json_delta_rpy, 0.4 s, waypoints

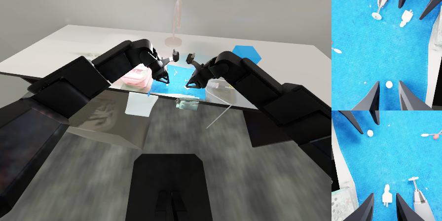R 572 -93 36, 25 52 -82, 89 -45 -1, 28. L 597 17 38, 5 -50 -86, -100 -9 0, 24. Base. Camera 219 25 376, 50 0 -86, 0 -100 0

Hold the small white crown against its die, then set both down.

{"right": {"position": {"x": 3.2, "y": -2.5, "z": -6.8}, "rotation": {"roll": 0.2, "pitch": -1.0, "yaw": 1.3}, "grip": 0.30}, "left": {"position": {"x": 4.2, "y": 1.5, "z": -4.9}, "rotation": {"roll": -0.6, "pitch": -0.1, "yaw": 0.0}, "grip": 0.25}, "base": {"forward": -0.2, "left": 0.2, "turn_left": 0.0}}
